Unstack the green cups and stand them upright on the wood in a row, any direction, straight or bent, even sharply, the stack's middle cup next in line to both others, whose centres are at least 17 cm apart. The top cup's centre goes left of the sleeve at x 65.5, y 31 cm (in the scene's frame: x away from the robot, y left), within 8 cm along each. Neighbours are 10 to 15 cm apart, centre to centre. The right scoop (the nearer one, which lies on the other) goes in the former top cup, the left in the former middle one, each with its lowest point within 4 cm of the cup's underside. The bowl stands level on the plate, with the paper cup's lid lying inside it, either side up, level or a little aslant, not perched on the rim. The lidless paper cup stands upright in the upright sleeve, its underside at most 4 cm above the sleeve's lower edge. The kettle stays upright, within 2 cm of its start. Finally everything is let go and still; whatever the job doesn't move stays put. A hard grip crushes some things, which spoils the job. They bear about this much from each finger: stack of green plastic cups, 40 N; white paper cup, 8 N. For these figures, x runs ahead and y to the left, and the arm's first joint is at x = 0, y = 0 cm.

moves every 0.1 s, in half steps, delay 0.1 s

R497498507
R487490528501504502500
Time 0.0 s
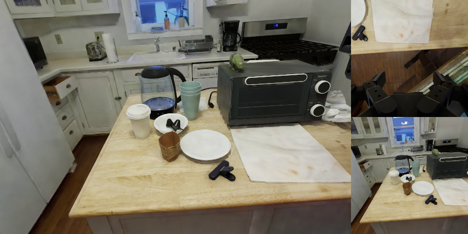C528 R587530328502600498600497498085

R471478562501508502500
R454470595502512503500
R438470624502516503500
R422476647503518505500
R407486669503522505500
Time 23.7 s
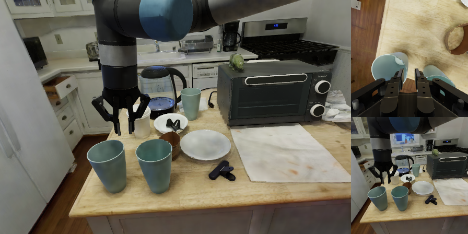C528 R465561348489599495594512532021

R500492500
hold
hold
hold
hold
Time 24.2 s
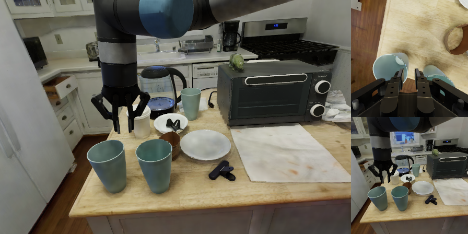C528 R465560348488599496594512532021

R515502541500510500500
R564508645500536500500
R636516769500570500500
R613516713500556500500
R657520739500568500500
R703522759500576500500
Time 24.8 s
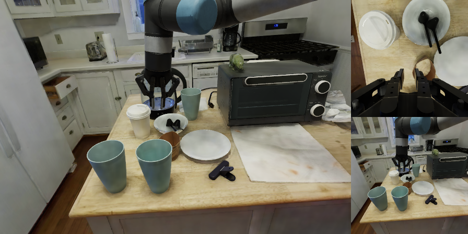C528 R484561385487599500599513499021

R682520723500566500500
R662518666500554500500
R618516611500538500500
R599514593500530500500
R525508524500508500500
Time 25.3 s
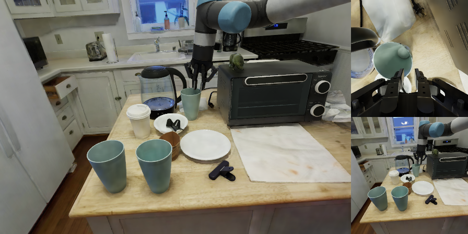C528 R521564427489599506588513455021

R501506502
R501506502
R501506502
R501506502
R501504502
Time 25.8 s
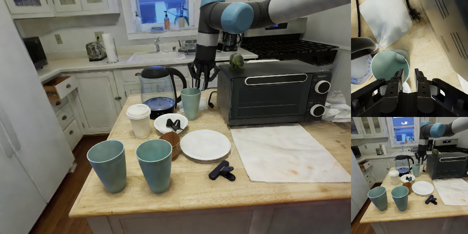C528 R522565429489599506588513453021

R501504502
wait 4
R500506500
R498512501
R498518501
R497522499
R497524499
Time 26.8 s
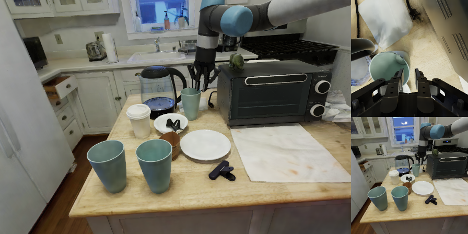C528 R522567429489599506587513453021

R497526499
R496524498
R496520498
R498514497
R498510497
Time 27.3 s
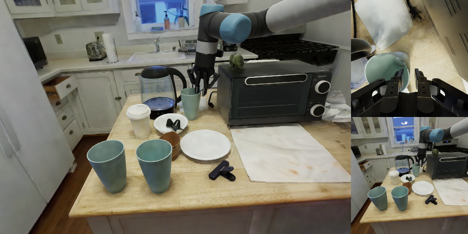C528 R522571429489599506587513453021

R498506497
R499504498
R499504498
R499504498
R499504498
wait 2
R499502498
R500502500500500500479
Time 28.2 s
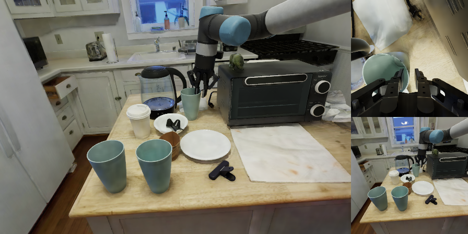C528 R522573429489599506587513453021

R500500500500500500479
R500500500500500500482
R500498500
R496488498
R494478494
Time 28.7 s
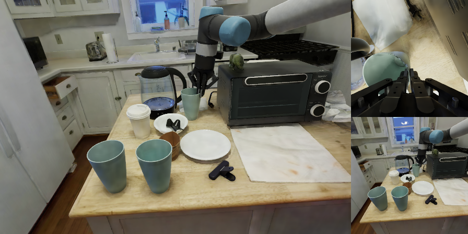C528 R522573429489599506587513453003

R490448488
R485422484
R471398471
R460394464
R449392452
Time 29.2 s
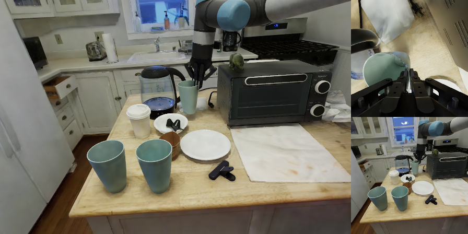C528 R518561425489599505588512453003

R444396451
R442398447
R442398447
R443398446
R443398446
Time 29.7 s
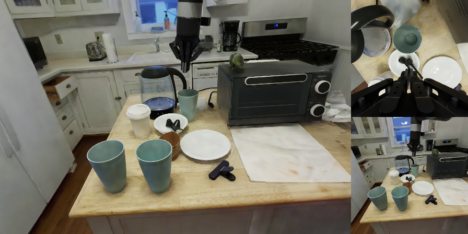C528 R505540413489599505588512453001

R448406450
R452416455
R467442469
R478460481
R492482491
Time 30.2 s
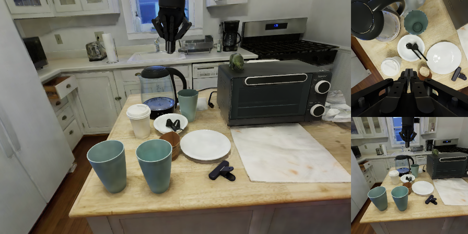C528 R495523404489599506588513453001

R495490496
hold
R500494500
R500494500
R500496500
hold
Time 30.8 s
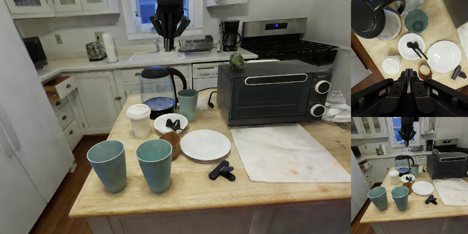C528 R494522403489599506588513453001

hold
R500494500500500500520
R500492500500500500520
R500492500500500500518
R500494500500500500506
hold
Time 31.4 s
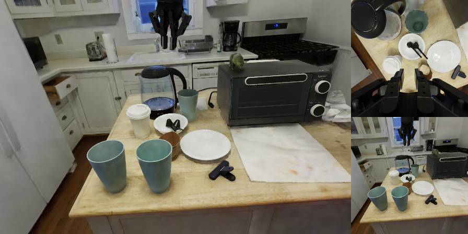C528 R494520403489599506587513453021

hold
hold
hold
R507522514
R530572550
R564638587500496500500
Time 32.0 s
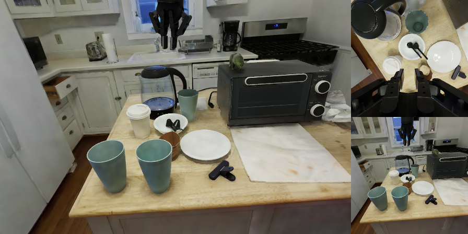C528 R495522404489599506587513453021

R596688607
R614702597
R612680572500498500500
R582624542
R540558517
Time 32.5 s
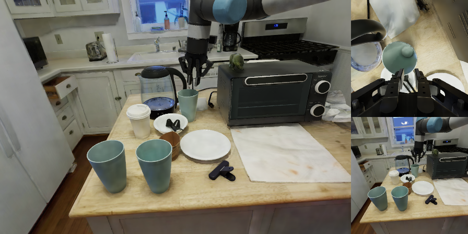C528 R516560424489599507588513455021

R509516503
R502504499
R502504499
R502504499
hold
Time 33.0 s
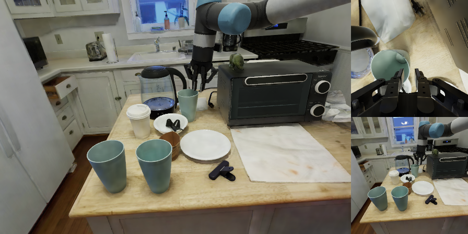C528 R519565425489599506589513456021

hold
R500508500
R498512501
R499518503
R499520503
R498524501
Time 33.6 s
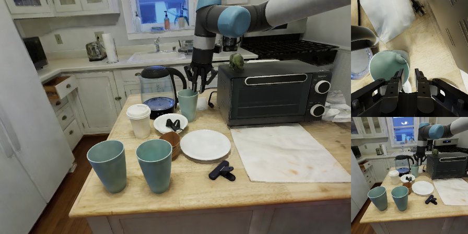C528 R519567425489599506589513456021

R498524501
R498522501
R498518501
R497514499
R497510499
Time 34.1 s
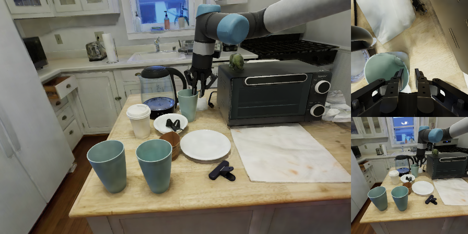C528 R519572426489599506589513456021

R497506499
R499504498
hold
hold
R498500501
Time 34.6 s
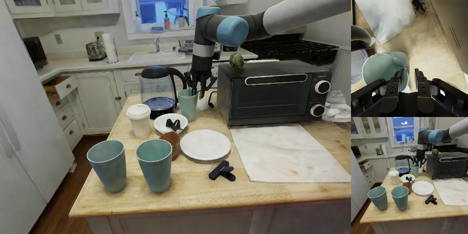C528 R519573426489599506589513456021

hold
R498502501
hold
R500500500500500500479
R500500500500500500479
R500500500500500500482
R500498500
R500484500
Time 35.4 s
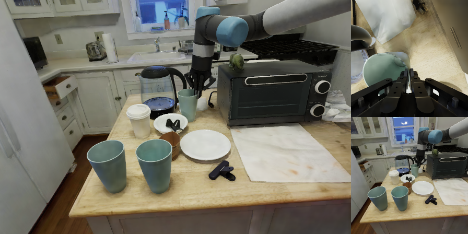C528 R518573426489599506589513456003

R500470500
R500432500
R500402500
R500372500
R500362500
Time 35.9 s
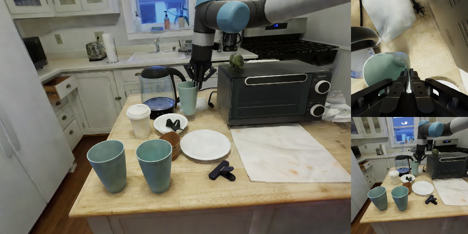C528 R518561426489599506589512455003

R498364501
R498372501
R500406500
R502432499
R502468499
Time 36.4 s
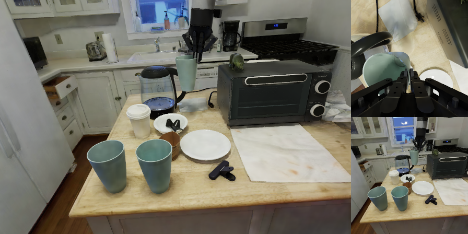C528 R518536426489599506589512456003

R500480500
R500492500
R500492500
R500494500
R500494500
R500494500
R500496500
hold
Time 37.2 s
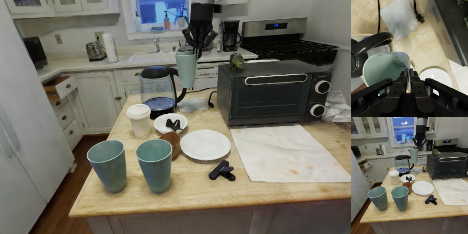C528 R518533426489599506589513456003

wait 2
R471502481500494500497
R393508429500482500497
R297520355500464500497
R235532286498452501497
R321528345497466499497
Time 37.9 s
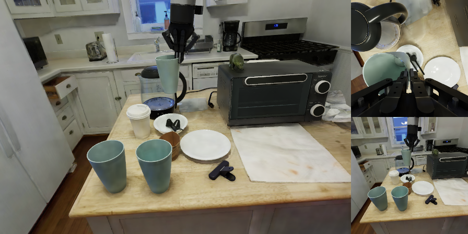C528 R495534409488599505594513469003

R337528332499468498497
R354528328499470498497
R354530321499468498497
R435520416499484498497
R484514479
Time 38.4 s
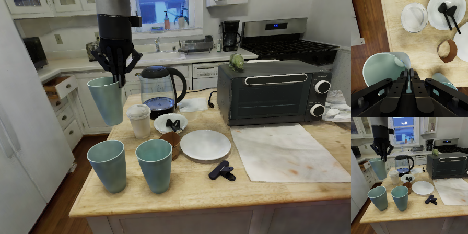C528 R459539371487599501599513493003

R499510503
R499510503
R499510503
R501510502
R501508502
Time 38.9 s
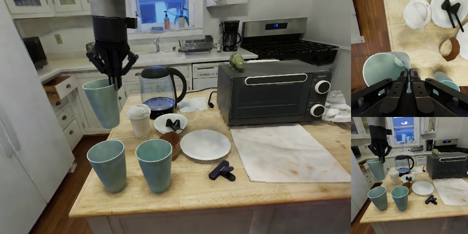C528 R458539369487599501599513495003

R501506502
R501504502
hold
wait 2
R500510500
R500518500
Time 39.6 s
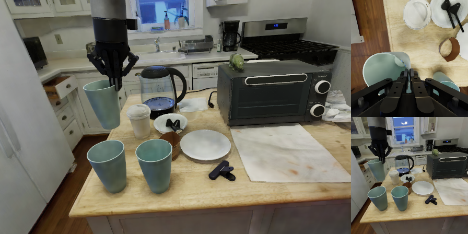C528 R458540370488599501599512495003

R500524500
R500524500
R500524500
R500522500
R500520500
